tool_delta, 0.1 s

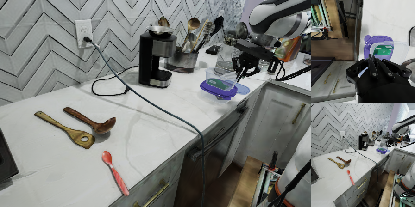R 400 346 810, -15 98 8, -77 -17 62, 7. Camera 471, 4 53 85, 100 -7 0

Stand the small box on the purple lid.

R495497509500497499518
